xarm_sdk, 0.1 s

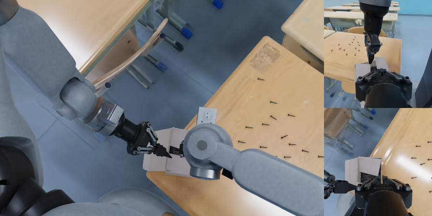R 301 68 57, 12 8 -99, 53 -85 0, 7. L 243 113 84, 22 -79 -57, -96 -27 0, 0. Camera 107 20 1029, 23 20 -95, 65 -76 0
right.set_servo_cartesian([300.8, 67.6, 56.9, 179.9, -8.4, 32.0])
right.set_gripper_position(58)
left.set_servo_cartesian([243.4, 112.6, 83.6, 179.9, -55.1, -74.5])
left.set_gripper_position(0)

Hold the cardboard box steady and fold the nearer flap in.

right.set_servo_cartesian([300.8, 65.7, 71.0, 179.7, -8.1, 32.0])
right.set_gripper_position(45)
left.set_servo_cartesian([240.8, 144.3, 92.8, 179.8, -55.3, -75.0])
left.set_gripper_position(250)
